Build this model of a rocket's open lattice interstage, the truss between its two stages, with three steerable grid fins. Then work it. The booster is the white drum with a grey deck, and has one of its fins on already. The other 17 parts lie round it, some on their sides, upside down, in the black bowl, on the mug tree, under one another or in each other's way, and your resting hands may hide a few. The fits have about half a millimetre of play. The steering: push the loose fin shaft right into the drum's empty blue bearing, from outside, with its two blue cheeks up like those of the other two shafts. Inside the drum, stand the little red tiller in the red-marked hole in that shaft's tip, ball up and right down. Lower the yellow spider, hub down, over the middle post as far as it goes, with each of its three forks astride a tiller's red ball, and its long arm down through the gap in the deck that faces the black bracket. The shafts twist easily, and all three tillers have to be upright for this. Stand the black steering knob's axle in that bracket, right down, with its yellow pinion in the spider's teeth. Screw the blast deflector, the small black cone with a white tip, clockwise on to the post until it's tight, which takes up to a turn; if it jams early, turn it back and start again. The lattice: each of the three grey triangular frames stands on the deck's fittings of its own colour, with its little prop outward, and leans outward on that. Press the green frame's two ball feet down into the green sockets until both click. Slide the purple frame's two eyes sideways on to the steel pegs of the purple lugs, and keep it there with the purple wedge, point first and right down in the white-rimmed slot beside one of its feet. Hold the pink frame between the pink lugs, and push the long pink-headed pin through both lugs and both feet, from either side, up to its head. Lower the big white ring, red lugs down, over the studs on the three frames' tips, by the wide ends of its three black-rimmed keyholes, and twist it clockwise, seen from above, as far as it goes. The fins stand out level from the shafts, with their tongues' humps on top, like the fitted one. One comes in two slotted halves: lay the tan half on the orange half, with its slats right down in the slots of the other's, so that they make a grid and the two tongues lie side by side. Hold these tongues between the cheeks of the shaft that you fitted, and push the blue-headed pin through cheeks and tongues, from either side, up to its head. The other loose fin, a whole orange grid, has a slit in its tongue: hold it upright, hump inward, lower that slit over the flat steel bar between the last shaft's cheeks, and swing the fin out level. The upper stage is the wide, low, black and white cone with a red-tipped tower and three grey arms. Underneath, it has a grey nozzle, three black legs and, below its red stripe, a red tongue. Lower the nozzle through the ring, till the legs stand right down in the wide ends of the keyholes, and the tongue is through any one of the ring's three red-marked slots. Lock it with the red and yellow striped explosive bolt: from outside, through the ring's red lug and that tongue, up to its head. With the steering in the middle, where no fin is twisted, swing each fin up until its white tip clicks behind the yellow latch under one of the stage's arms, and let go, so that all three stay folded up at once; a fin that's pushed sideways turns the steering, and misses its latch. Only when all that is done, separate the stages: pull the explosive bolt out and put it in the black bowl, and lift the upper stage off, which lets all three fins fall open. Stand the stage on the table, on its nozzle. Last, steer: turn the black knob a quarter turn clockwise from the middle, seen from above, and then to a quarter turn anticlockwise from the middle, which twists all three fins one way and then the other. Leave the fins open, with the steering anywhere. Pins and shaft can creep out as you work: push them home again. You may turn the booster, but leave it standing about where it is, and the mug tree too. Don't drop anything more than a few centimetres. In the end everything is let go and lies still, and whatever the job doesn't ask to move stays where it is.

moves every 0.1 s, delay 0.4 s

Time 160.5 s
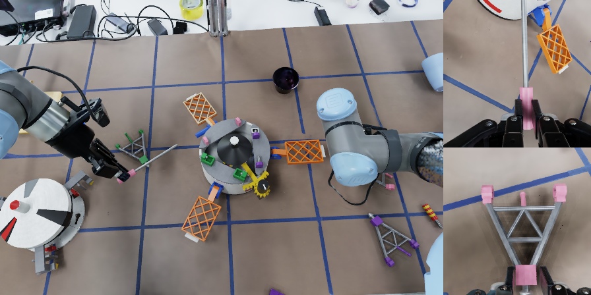C565 R591696330543590489475500403031 L440655312548583474547450428013

R499501500500500500478
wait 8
R500494500
R500488500
R500478499
R501469500
R498461501501500501490
R496456501502501503490
R486446504506503508490
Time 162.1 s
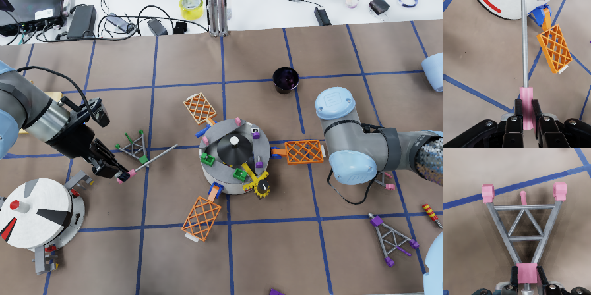C565 R590695330543590488475499403022 L440655312548583473547450428013

R476438506510506512490
R460429510515509520490
R446422513520512525490
R432420516523514530490
R423420518525515533490
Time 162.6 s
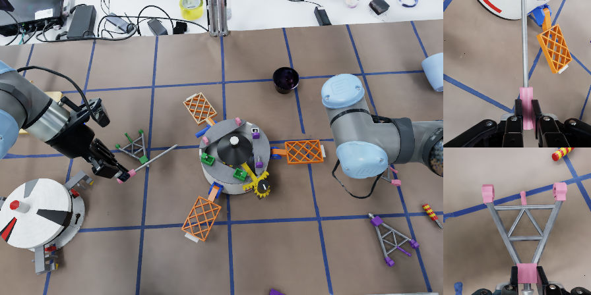C565 R589684331540591490474500403022 L440655312548583473547450428013

R416423519527515535490
R411425520527516536490
R407428522528516537490
R404432521528516538490
R402436522529516538490
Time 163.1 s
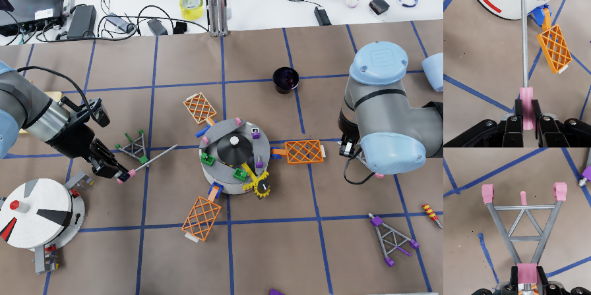C565 R572662335514599505461510409022 L440655312548583473547450428013

R400438522529516539490
R400444521529516539490
R400448521529516539490
R403456519528515538490
R407464518527515537490
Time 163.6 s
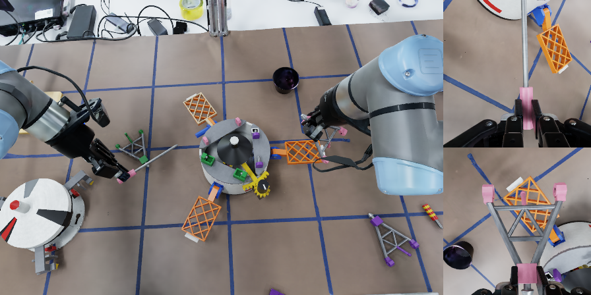C565 R543641341480592534440516421022 L440655312548583473547450428013

R415477515524513533490
R423488513522512530490
R438504510516509523490
R452516507512507518490
R468526504508504511490
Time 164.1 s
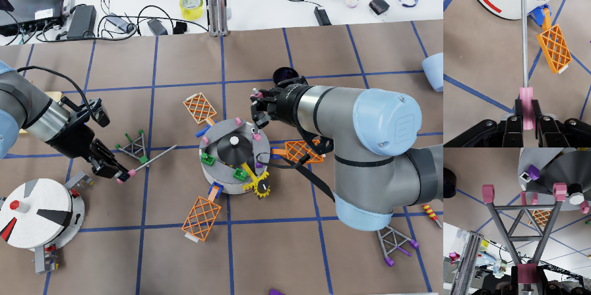C565 R514627348456564563423509437022 L440655312548583473547450428013

R481532502505503507490
R490532500503502503490
R495531500
R498523499
R500515500
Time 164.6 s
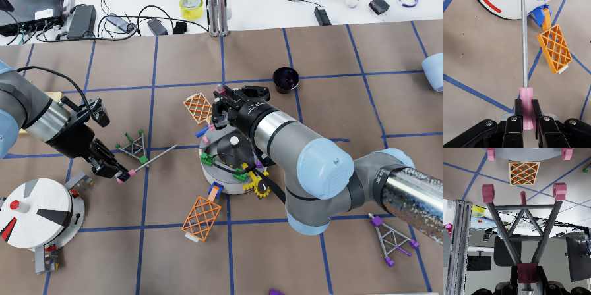C565 R495628351450542576416500445022 L440655312548583473547450428013

R500508500
R501504500
hold
hold
hold
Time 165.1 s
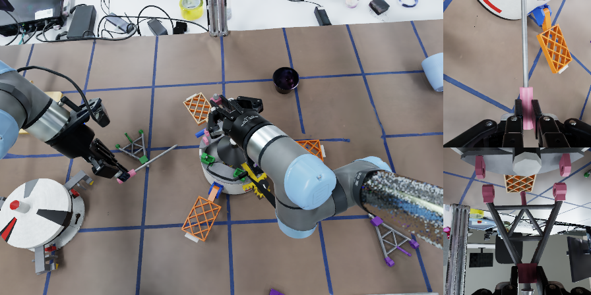C565 R493636351450539577416499446022 L440655312548583473547450428013

hold
hold
R499501498502499498490
R497502496505499495490
R497504496505499495490
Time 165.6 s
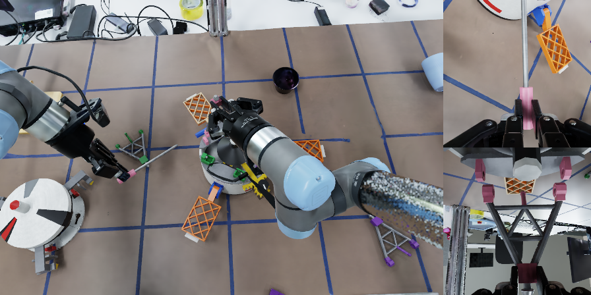C565 R494637351450539578416499446022 L440655312548583473547450428013

R496506496504499495490
R497506497503500497490
R498507498
R498505499
R498504499
R498502499
R497501498
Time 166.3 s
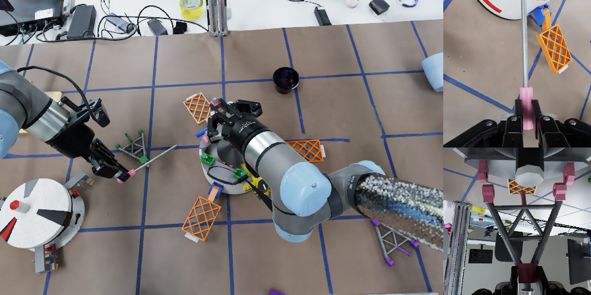C565 R493638350452538579416505446022 L440655312548583473547450428013

R498501499
R499501499499499501490
R500502500
R501502501498500503490
R502502502498500504490
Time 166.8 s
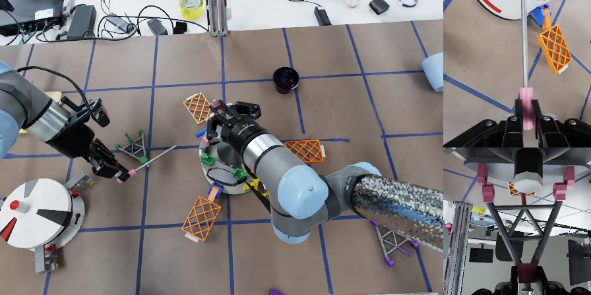C565 R493639350452538579416506446022 L440655312548583473547450428013

R503502502497500504490
R503502502497500504490
R503502502497500504490
R502502501498500503490
R502502501
R501502501
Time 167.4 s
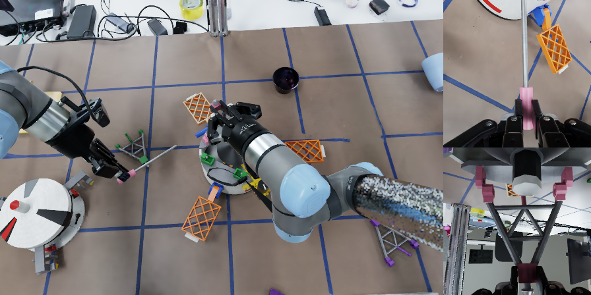C565 R493640350451538579416503446022 L440655312548583474547450428013

R501502501
hold
hold
hold
hold
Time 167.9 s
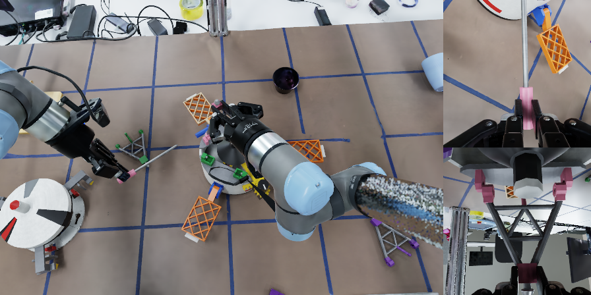C565 R494640351450538578416499446022 L440655312548583474547450428013

hold
R500503500
R500505500
R500506500
R500507500
R500506500
R500505500
R500503500
hold
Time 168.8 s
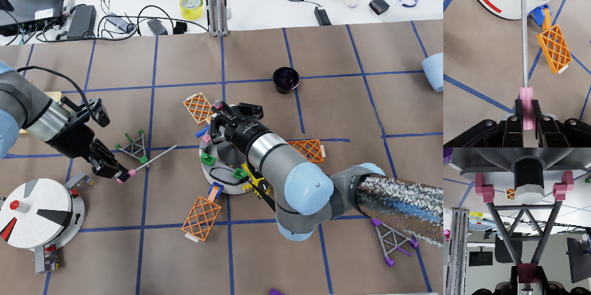C565 R494642351450538578416499446022 L440655312548583474547450428013

hold
hold
hold
L502506502
L505512503
